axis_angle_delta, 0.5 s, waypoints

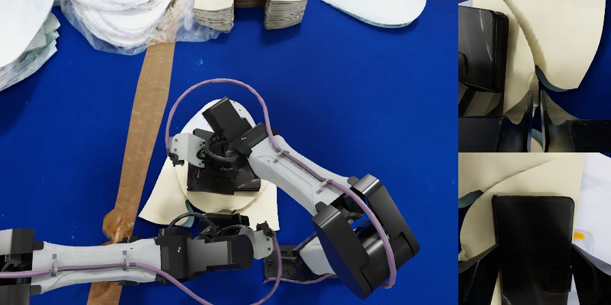R 200 23 38, -2 53 -85, 100 -2 -4, 79. L 100 -6 36, 50 -48 -72, -86 -15 -49, 9. Camera 1 4 865, 28 -2 -96, 0 -100 2

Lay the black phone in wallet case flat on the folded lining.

right position: 0.9 0.8 -0.2; rotation: 0.73 -0.68 -0.02 2.3; gripper: 3.8
left position: 0.0 0.3 -0.2; rotation: 0.54 -0.16 0.82 1.9; gripper: 0.0
